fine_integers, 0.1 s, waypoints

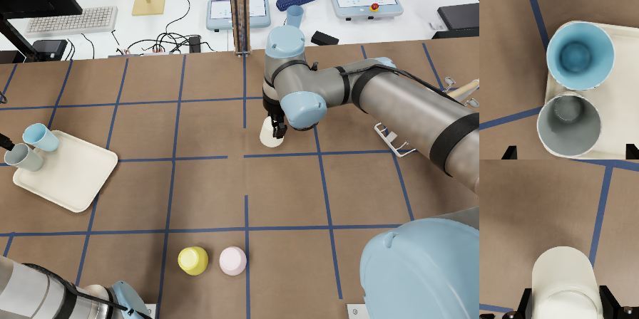R 602 -98 111, 0 0 -100, -98 -17 0, 61. L 553 717 145, 1 0 -100, -26 -97 0, 87. Camera 181 -22 795, 42 4 -91, -2 -100 -5
60178,-9762,11062,-24071,20178,-23,6129,55314,71713,14520,-31121,4084,-80,8728

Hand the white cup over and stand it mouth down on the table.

60175,-9962,9662,-24059,20248,15,2075,55314,71713,12020,-31241,4174,26,8776
